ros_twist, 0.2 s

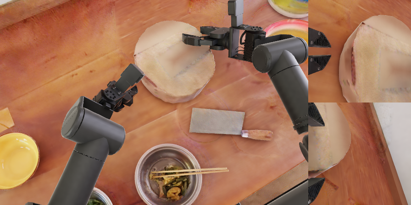R 639 -240 105, 73 44 -52, 26 -89 -38, 94. L 529 31 84, 44 -44 -78, -87 -44 -24, 16. Camera 178 85 893, 31 -12 -94, -37 -93 0

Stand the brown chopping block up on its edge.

right_twist: {linear: {x: -0.019, y: 0.017, z: -0.002}, angular: {x: -0.20, y: -0.02, z: -0.23}}
right_gripper: {position: 0.100}
left_twist: {linear: {x: 0.007, y: -0.035, z: -0.089}, angular: {x: 0.00, y: 0.01, z: 0.00}}
left_gripper: {position: 0.016}
